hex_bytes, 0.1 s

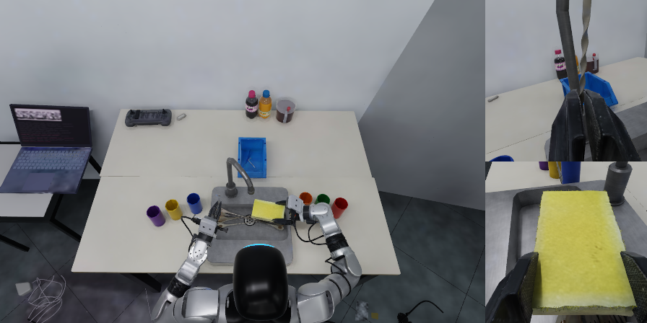R 111 971 408, -91 39 17, 19 0 98, 58. L -86 889 402, 33 -15 93, 94 16 -31, 5. Camera 1086, 0 84 54, 100 1 0

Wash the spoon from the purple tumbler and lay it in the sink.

8008008007ED8097F39517F28008187AB7D7A3CFFF
